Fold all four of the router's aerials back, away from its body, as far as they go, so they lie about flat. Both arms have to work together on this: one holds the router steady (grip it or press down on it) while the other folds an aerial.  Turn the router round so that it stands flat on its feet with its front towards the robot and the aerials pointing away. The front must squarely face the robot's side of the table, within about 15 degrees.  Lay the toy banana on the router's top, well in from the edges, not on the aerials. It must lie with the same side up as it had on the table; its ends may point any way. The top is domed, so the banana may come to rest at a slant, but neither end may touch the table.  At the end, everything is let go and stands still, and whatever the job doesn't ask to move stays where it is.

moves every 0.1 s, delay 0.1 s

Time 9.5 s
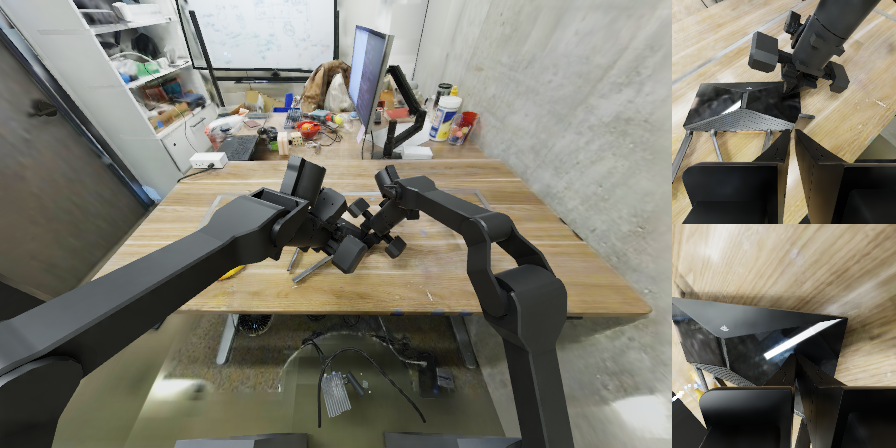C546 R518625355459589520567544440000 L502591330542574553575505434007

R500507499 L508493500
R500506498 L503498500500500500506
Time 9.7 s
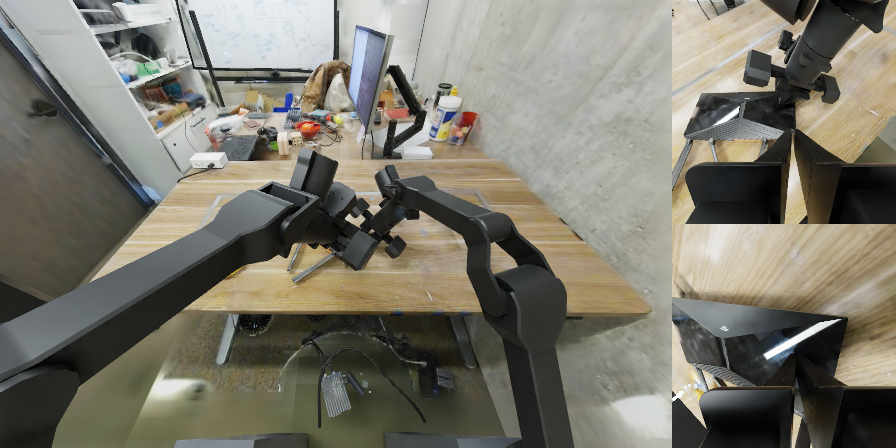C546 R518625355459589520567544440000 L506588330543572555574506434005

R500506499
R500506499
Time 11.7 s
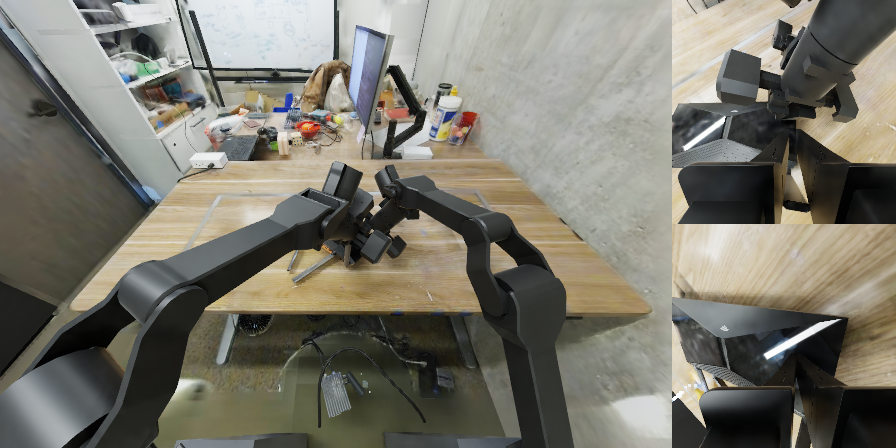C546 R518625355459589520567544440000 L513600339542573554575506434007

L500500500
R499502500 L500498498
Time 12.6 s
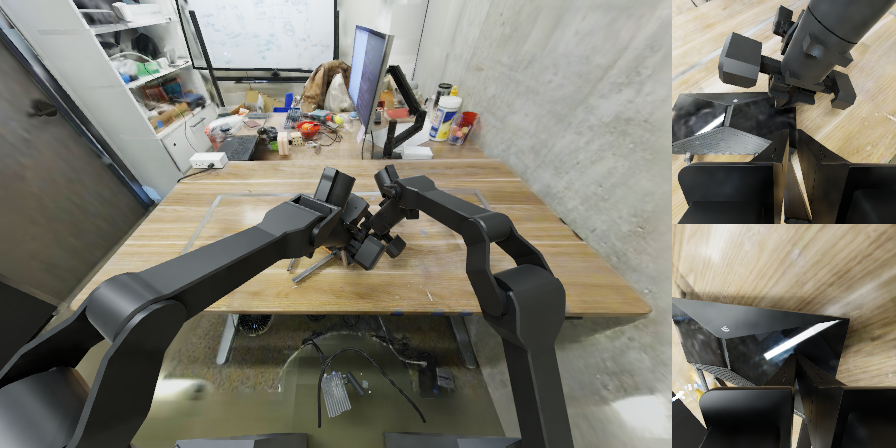C546 R518625355459589520567544440000 L511600337542574553575505434011

R500505500 L490495489497500502493
R500505500 L488498487495500502485
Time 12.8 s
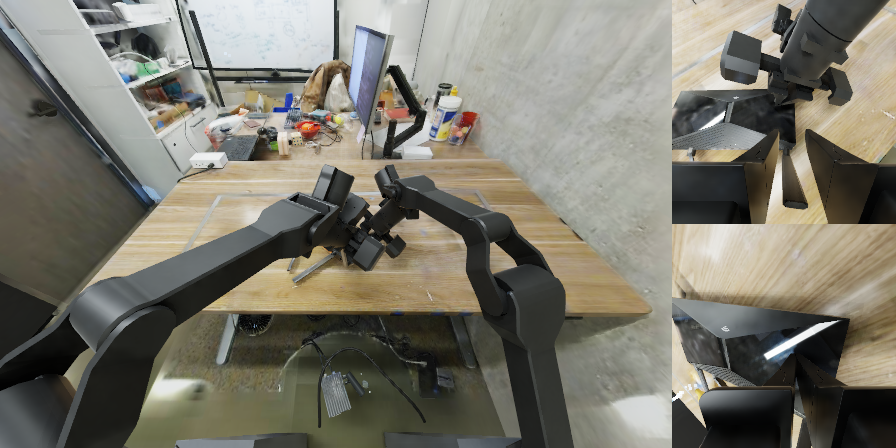C546 R518625355459589520567544440000 L510599335541575552575505434015

R500504500 L483502483492499503500
R499504499 L479507479490499505500
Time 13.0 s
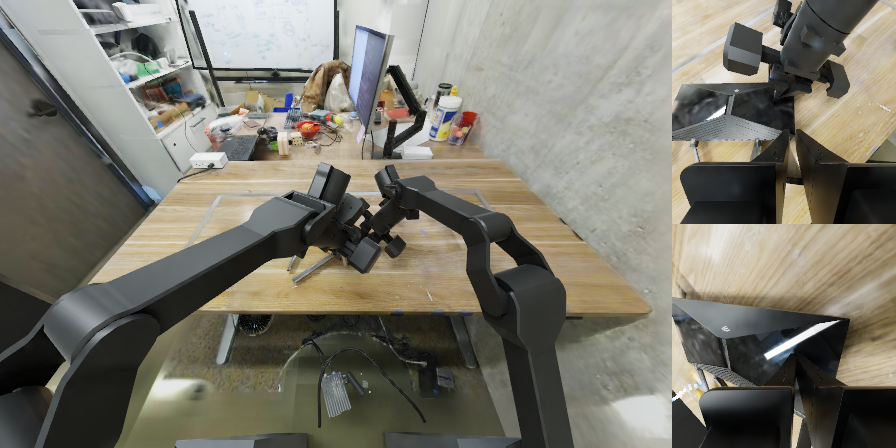C546 R518625355459589520567544440000 L507598332540578549575503434007

R500504500 L475515474491499505500
R500505499 L474520471492499503500
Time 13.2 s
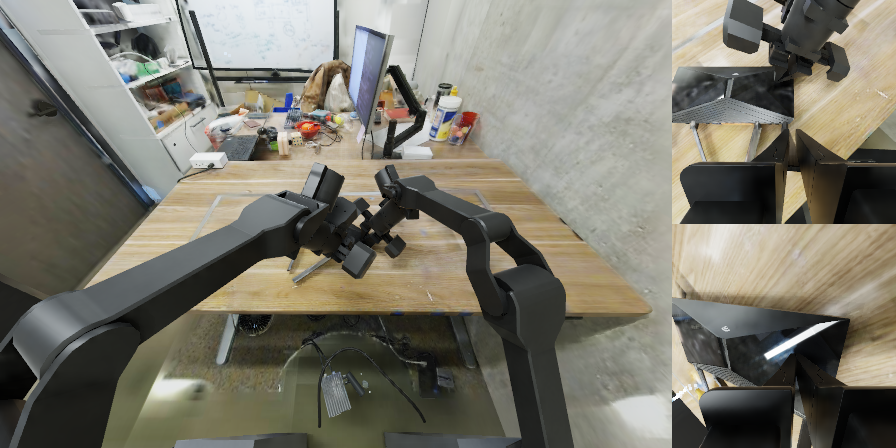C546 R518625355459589520567544440000 L503600327537582544575502434006

R499504499 L474528472495500502500
R500504500 L476531474
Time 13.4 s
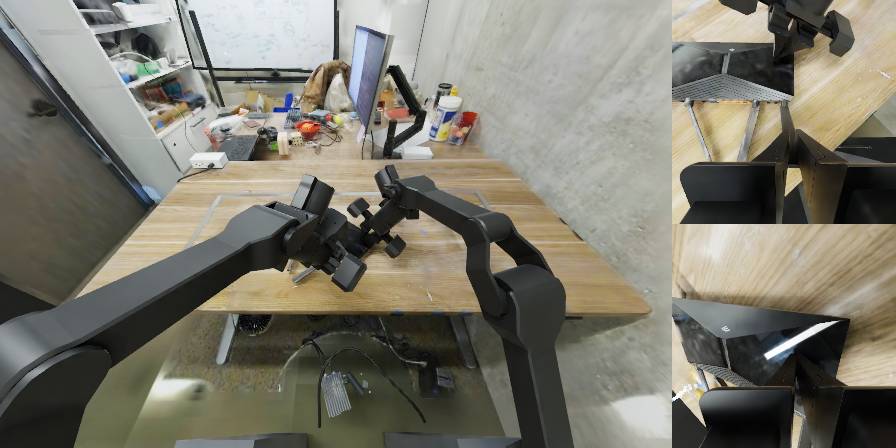C546 R518625355459589520567544440000 L498604321535585540575500434006

R500505499 L481536480
R500504500 L485538484
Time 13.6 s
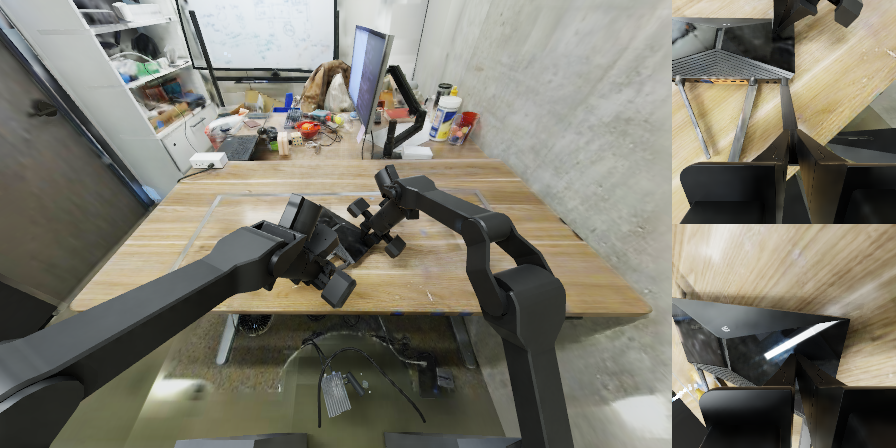C546 R518625355459589520567544440000 L494609318535585539575499434006

R500504500 L490533490
R500504499 L494527494
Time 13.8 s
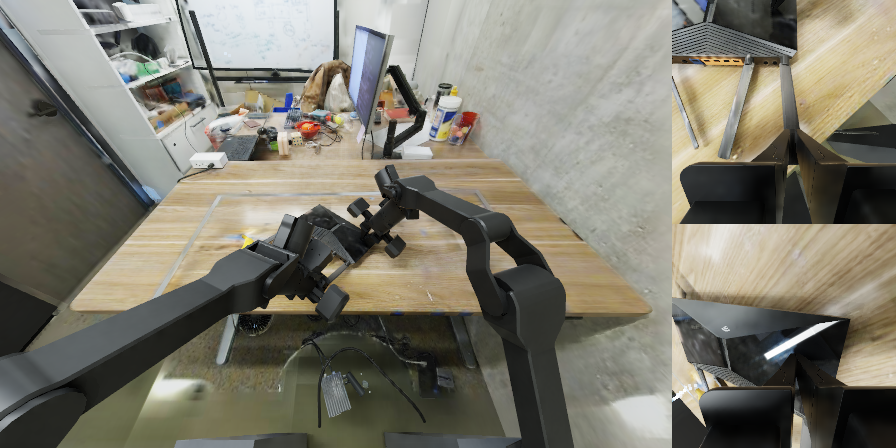C546 R518625355459589520567544440000 L491618314535585539575499434006

R499505499 L497522497
R500506499 L498521498
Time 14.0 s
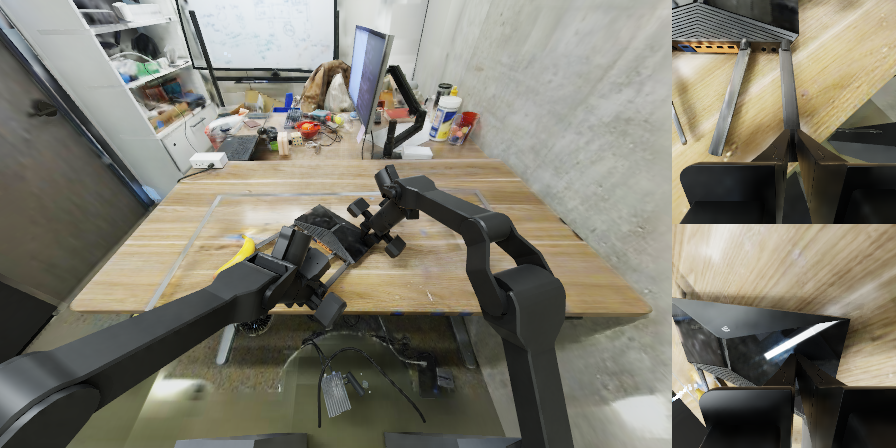C546 R518625355459589520567544440000 L490623313535585539575500434006

R500504499 L499500500
R499504499 L499481501
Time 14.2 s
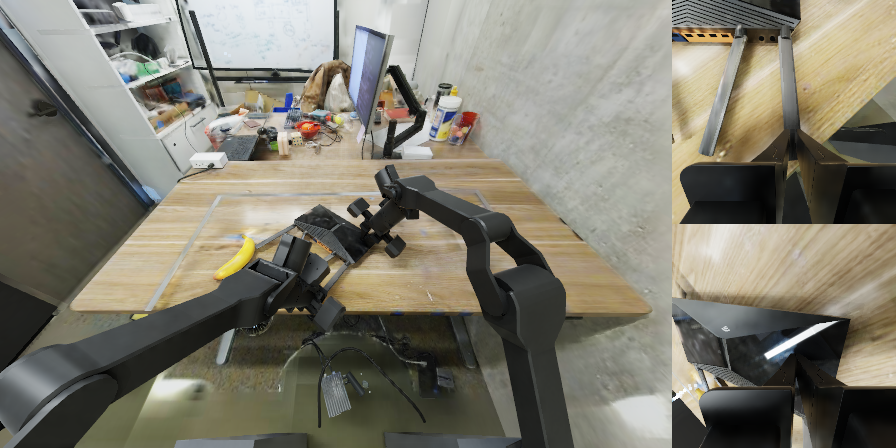C546 R518625355459589520567544440000 L489625312535585539575499434006

R504493497 L499481507498501502500
R509481495 L498487512496502504500
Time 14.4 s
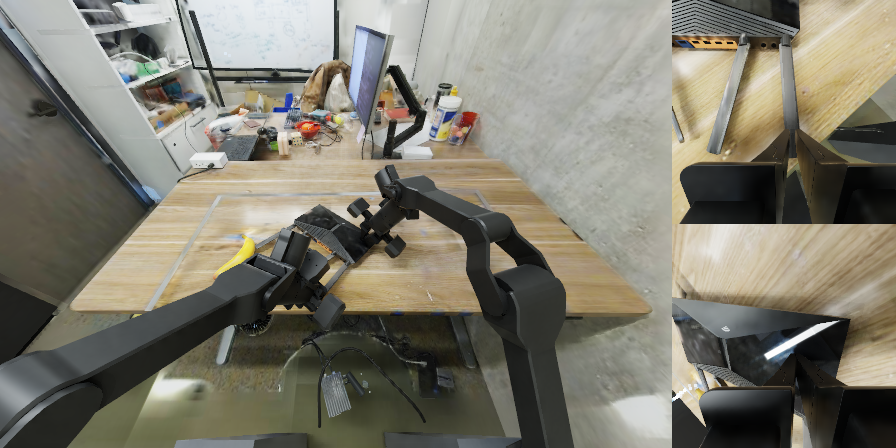C546 R518625355459589520567544440000 L489622313535585539575499434006

R526475488 L497496523490505512517
R541472482 L497500532484508518517
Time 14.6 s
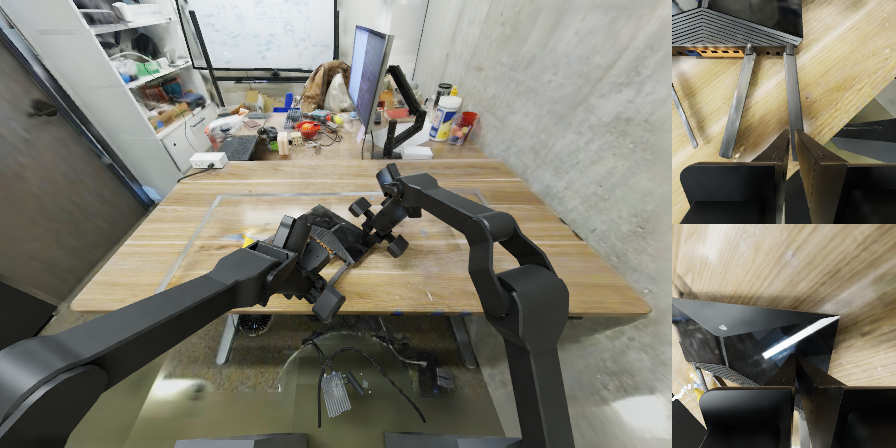C546 R520622354460590519567543440000 L489620316532588534573500432011

R550477478 L495503539481510522520
R550480476 L494505543480510522511
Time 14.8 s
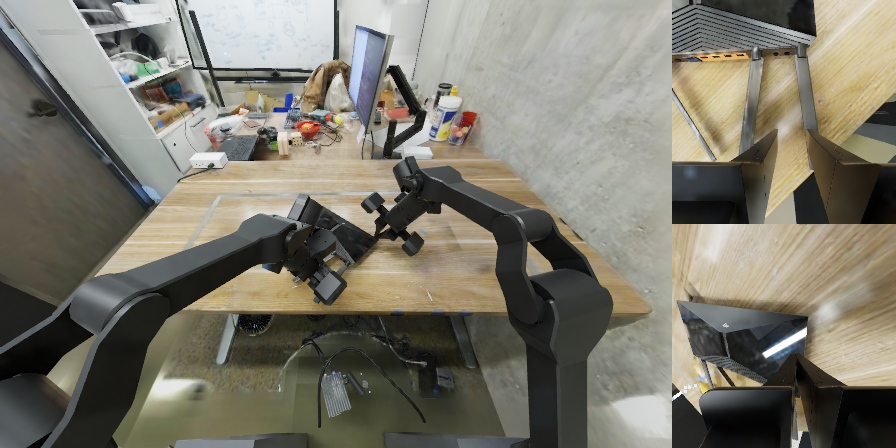C546 R530616350460589519567543440000 L488620323522595521569501427027

R545481478508494492516 L496502535485508517513
R541481481516489484516 L497501524490505513500
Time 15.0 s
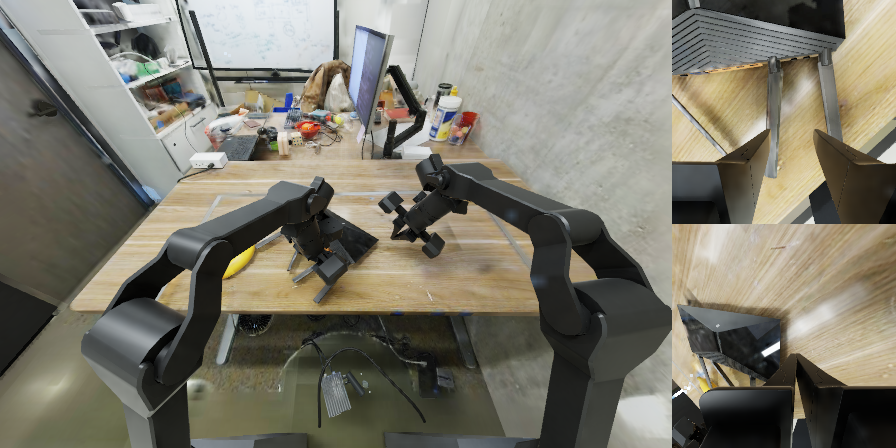C546 R539612346460590520568543441001 L487621331509599507563500423038

R545477481522485477535 L498502512495503506500
R550472479525483475518 L499502503
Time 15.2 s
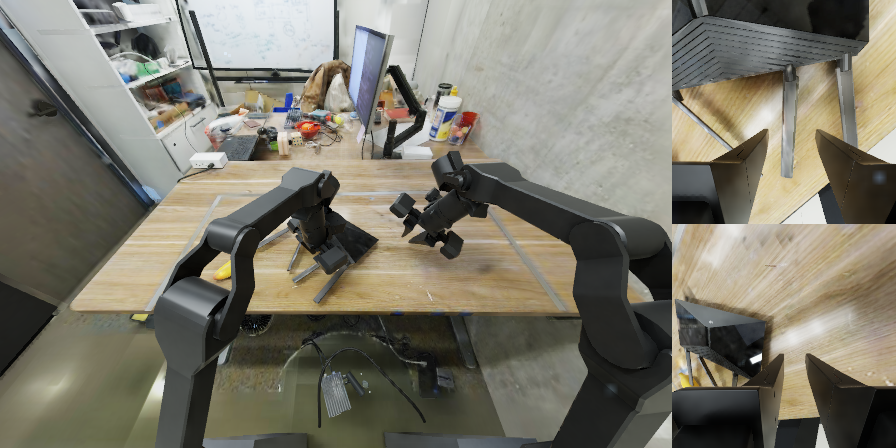C546 R547608342469591528578541453023 L487621335501600501561500421043

R555469476526483474532
R555468476525482474518
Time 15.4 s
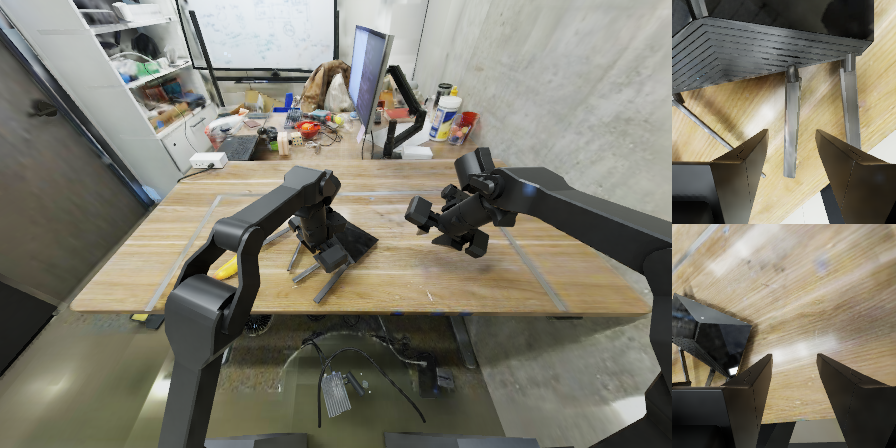C546 R555603339478590538587536466040 L487622335501600500560500420043

R553468477524483476530
R550469478523483477516
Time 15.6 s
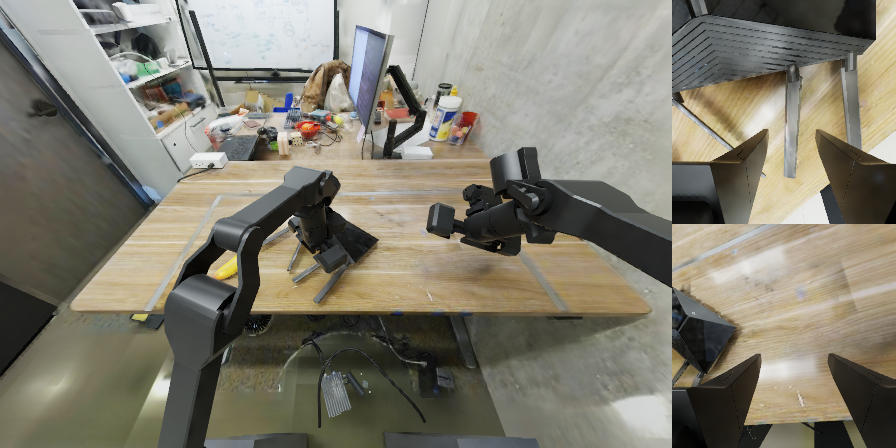C546 R569595333489584554597521487065 L486622335501600500560500420043

R538476483518488482518
R526483488513491487506
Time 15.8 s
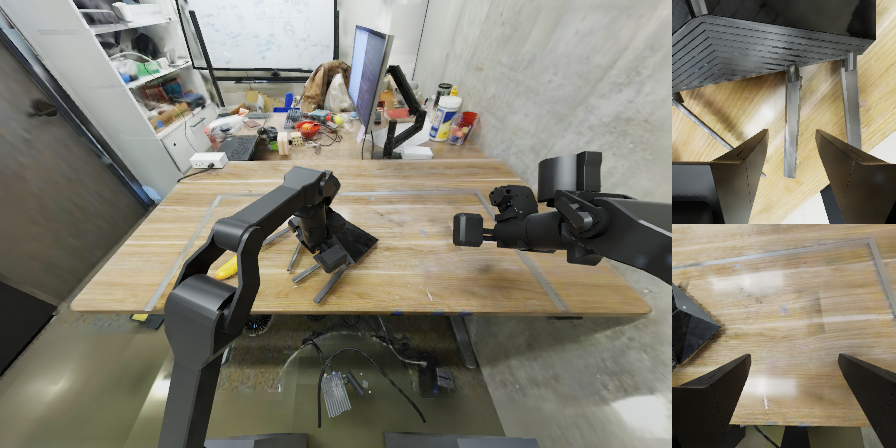C546 R579590329494576565600508501080 L486622335501600500560500420043

R511492494506496494505
R503497497
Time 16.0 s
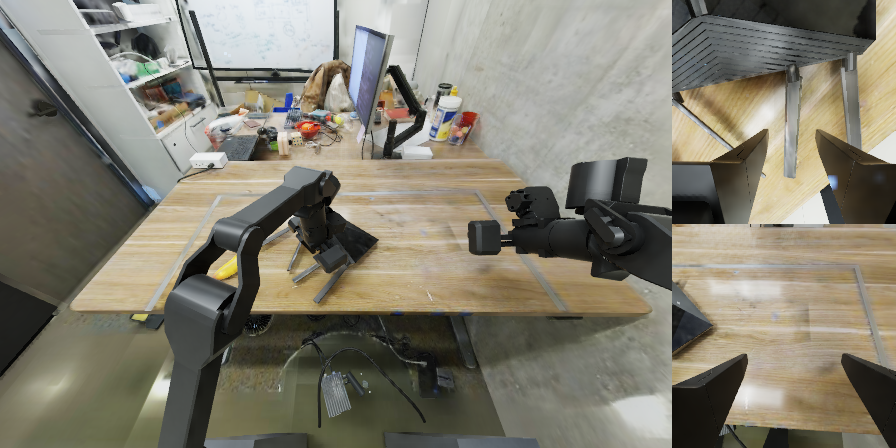C546 R583587327495571570600500506087 L486622335501600500560500420043

hold
hold
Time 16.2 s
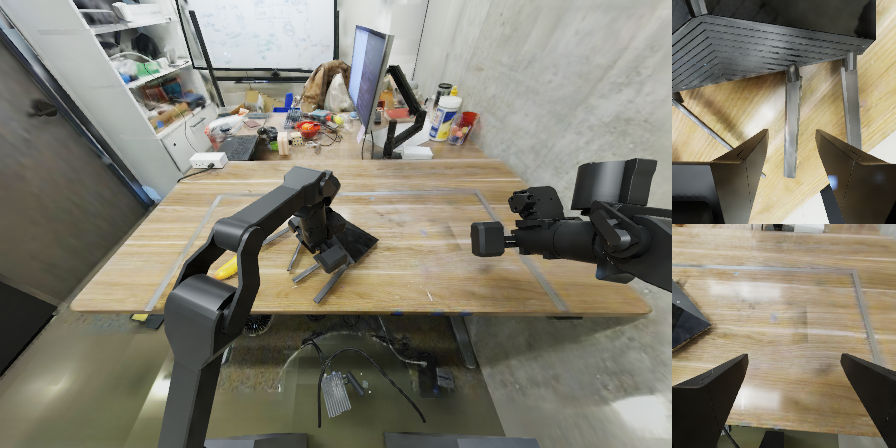C546 R583587327496571571600500507086 L486622335501600500560500420043

hold
hold
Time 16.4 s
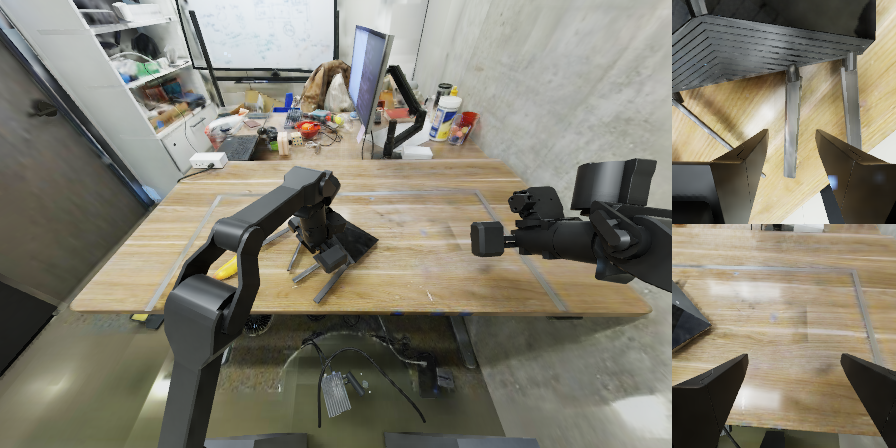C546 R583587327496571571600500506086 L486622335501600500560500420043

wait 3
L500509500498500503495
L500516501497500505495
L499520500496499505493
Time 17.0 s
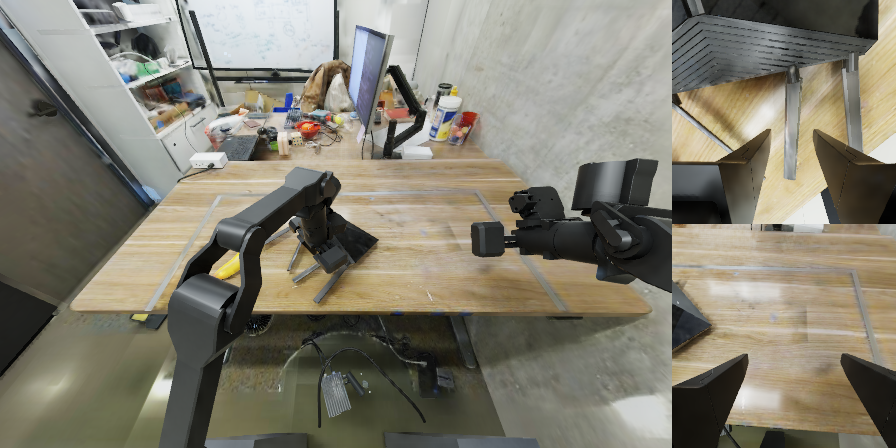C546 R583586327496571571600500506086 L487624335499600499560499420037

L499520500496499505495
L500511500498500503490
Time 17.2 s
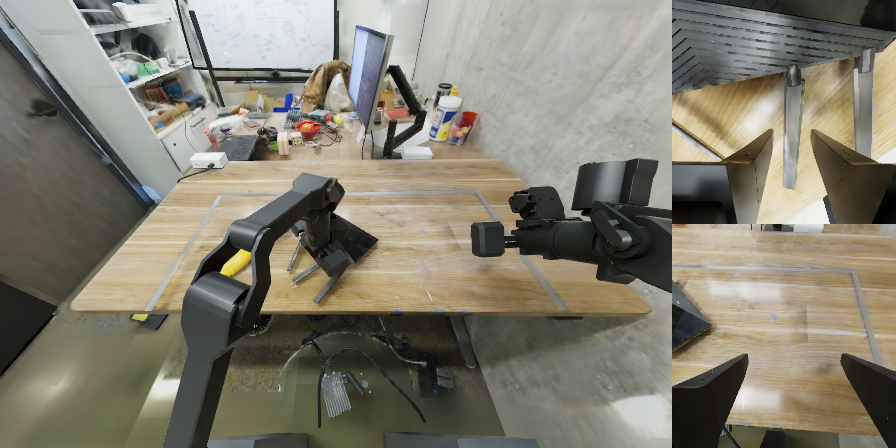C546 R583586327496570571600500506086 L487628335496600496560499420030

L499503501500500501490
L500499500500500500495
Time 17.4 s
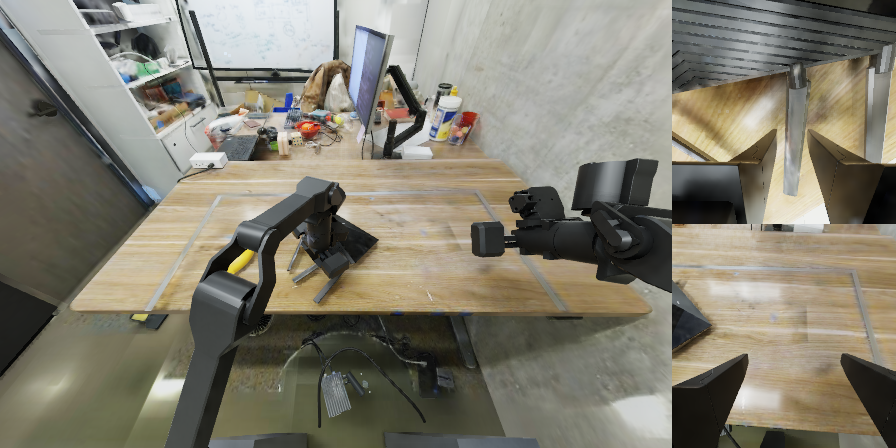C546 R583586327496570571600500506086 L486630335494600494561499420022

L500499500500500500492
L500500500500500500491
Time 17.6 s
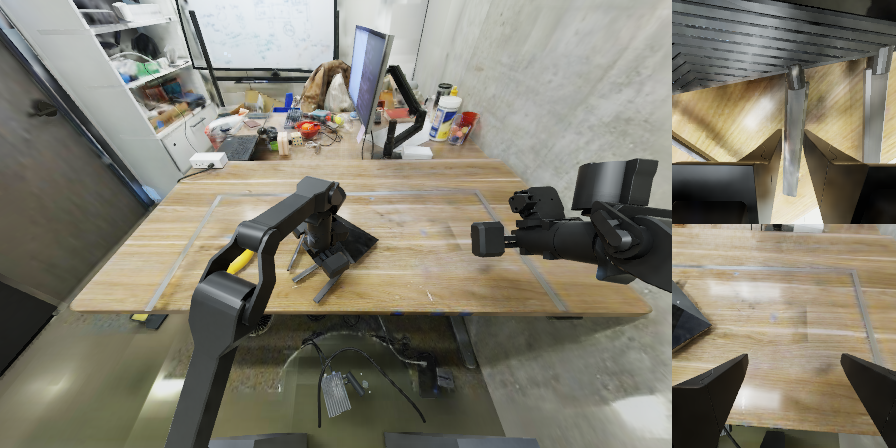C546 R583586327496570571600500506086 L486630335494600495561500420017

L499500500500500500493
L500500500500500500494
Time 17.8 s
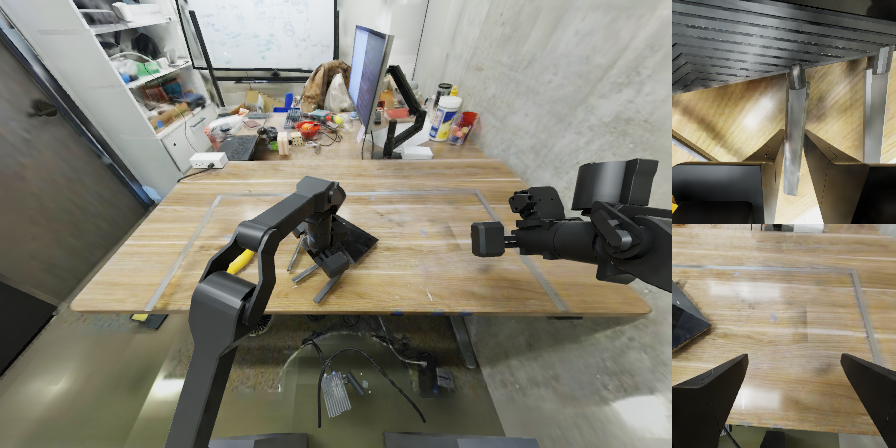C546 R583586327496570571600500506086 L486630335494600495561500420014

L499500500500500500495
L500500500500500500495
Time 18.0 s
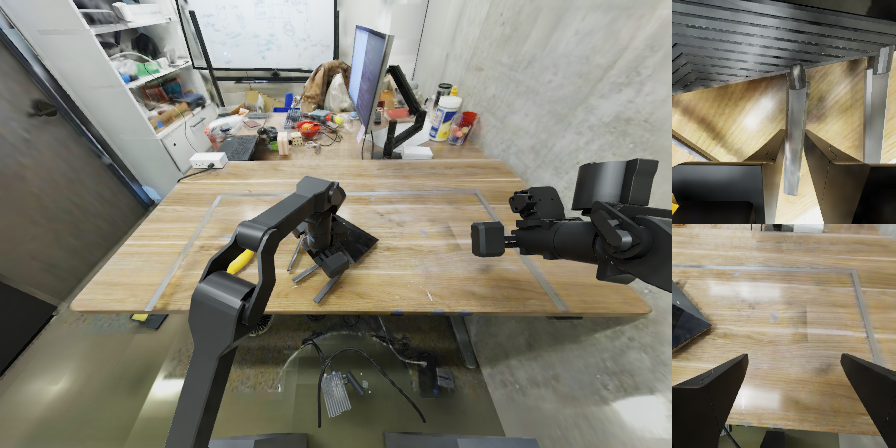C546 R583586327496570571600500506086 L486630335494600495561500420013

L504501485499508502505
L508502471498515503500
L510502466498521503500
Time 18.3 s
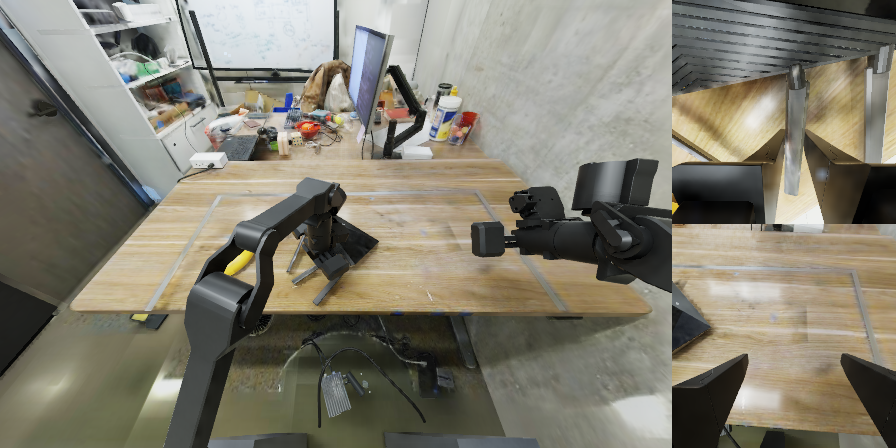C546 R583586327496570571600500506086 L486630334493600495559500419013

L509502468498523503500
L503501478498526505500
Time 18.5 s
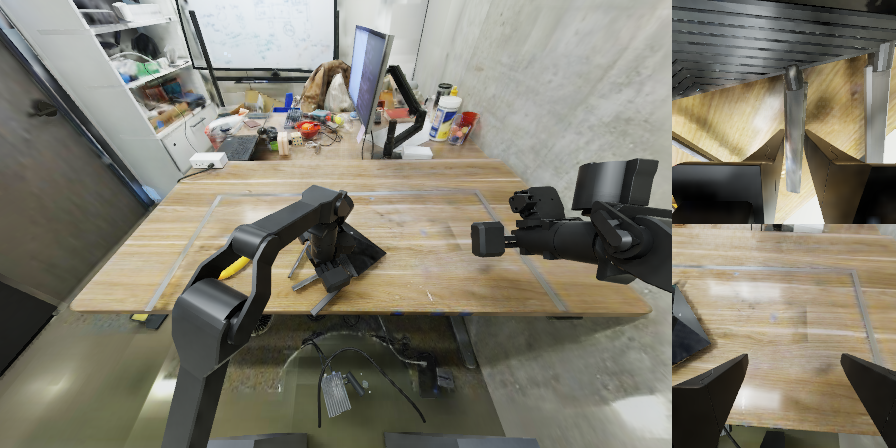C546 R583586327496570571600500506086 L488630326489599496544501410014

L498501485498528506500
L492501498499530506500
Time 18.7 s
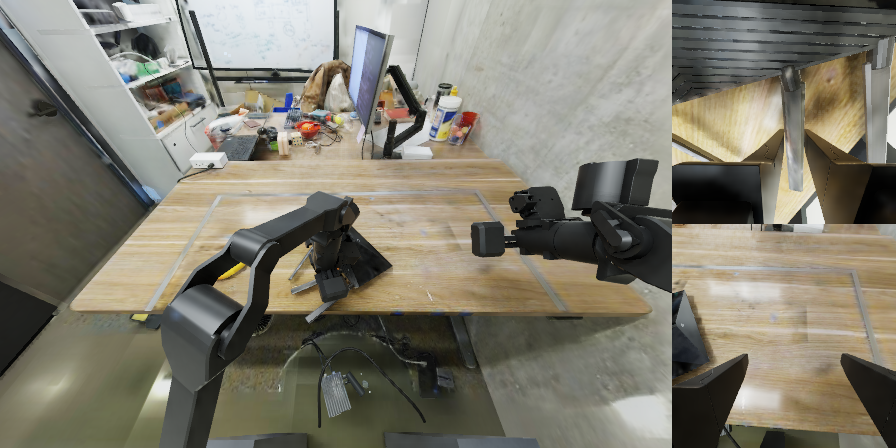C546 R583586327496570571600500506086 L489630323487599497532501405015

L488500508499531506500
L483500523500533507505
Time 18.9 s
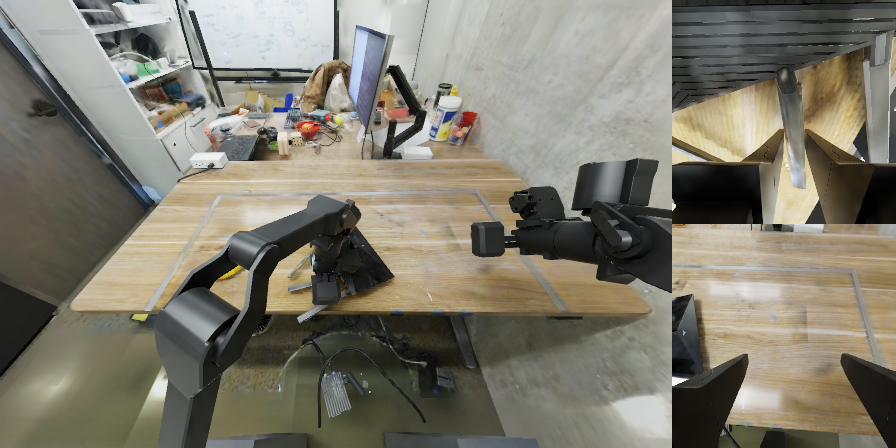C546 R583586327496570571600500506086 L487630322482598500507501400015

L479500533501535508500
L478499544503536509500
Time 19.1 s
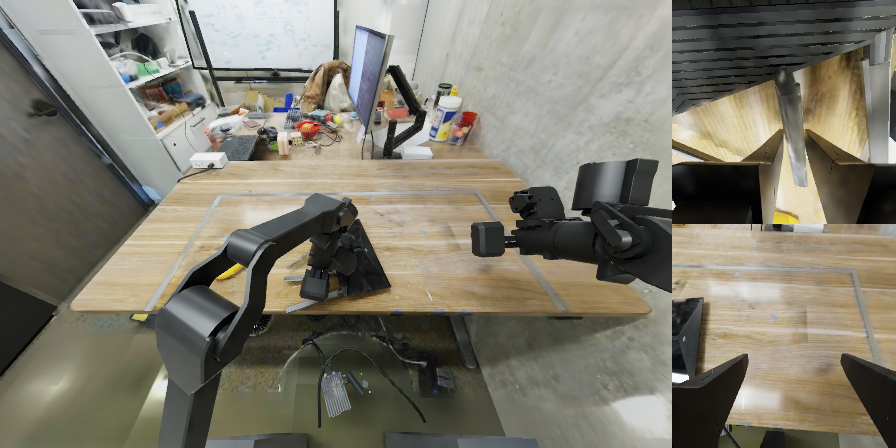C546 R583586327496570571600500506086 L483630327478598504483500401015

L479499550504536509500
L481497555506535509500
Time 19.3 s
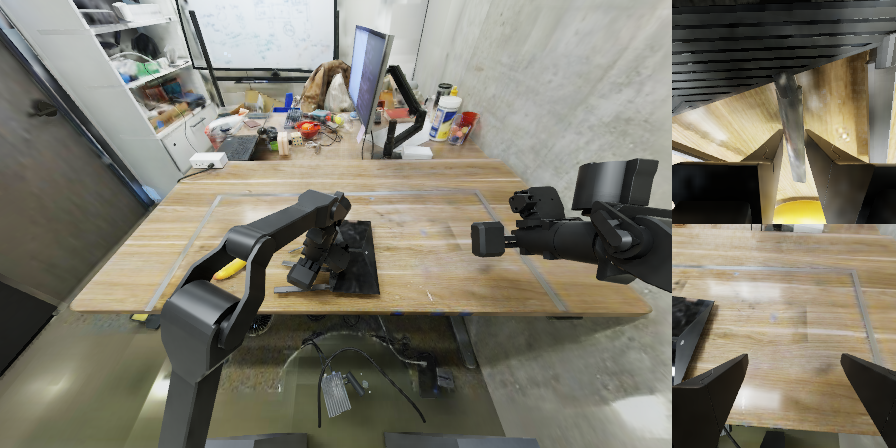C546 R583586327496570571600500506086 L479630336475596511459500409016

L484497556506535509500
L491497553507535508500
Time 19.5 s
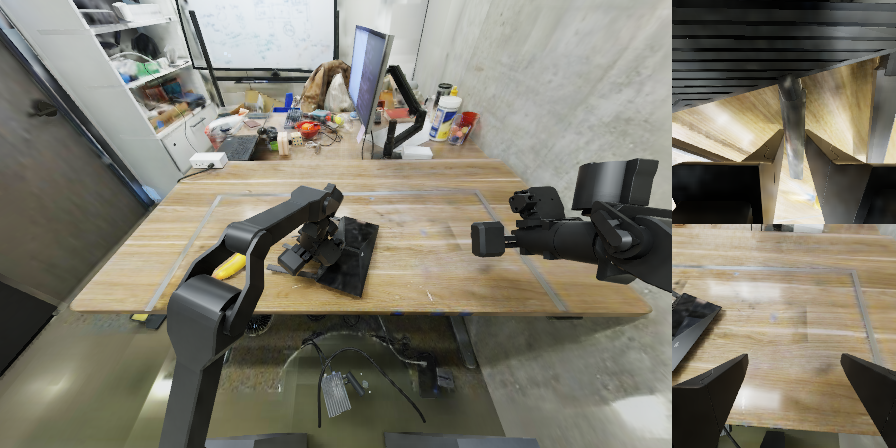C546 R583586327496570571600500506086 L475630347474594521438500422015

L497496550508535507500
L506498541508533506500
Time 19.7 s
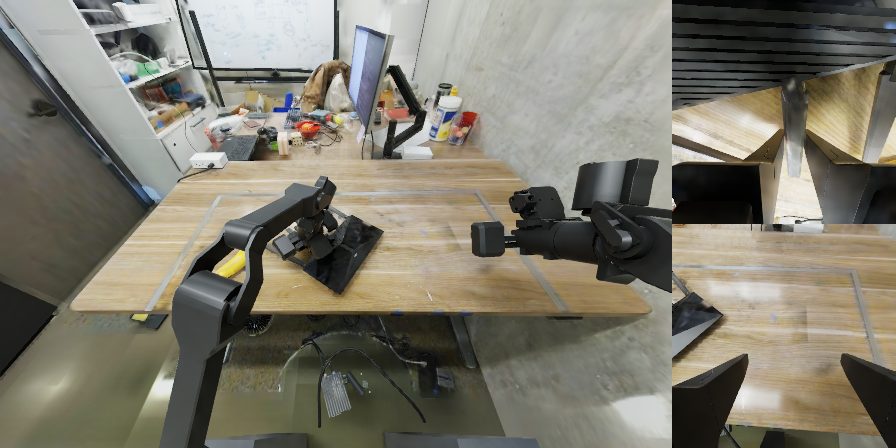C546 R583586327496570571600500506086 L473630355476593529424500435015

L512498534508532505500
L521500520503531502500
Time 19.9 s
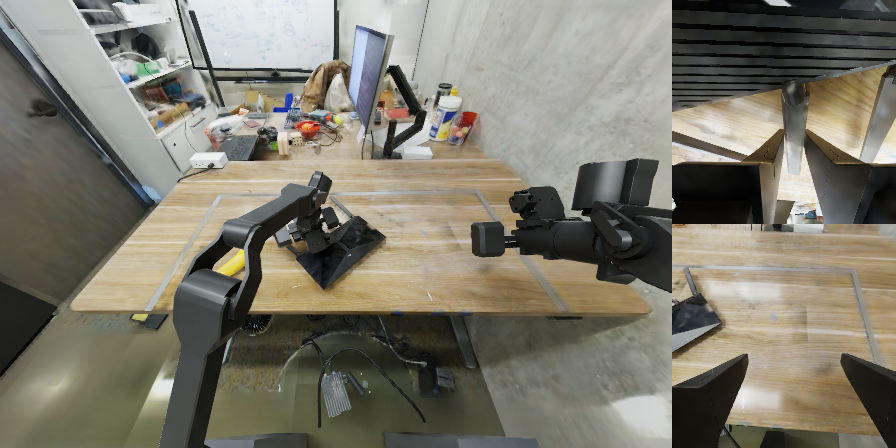C546 R583586327496570571600500506086 L474629365482589542409500459015

L527501511497530500500
L532502499494527500500
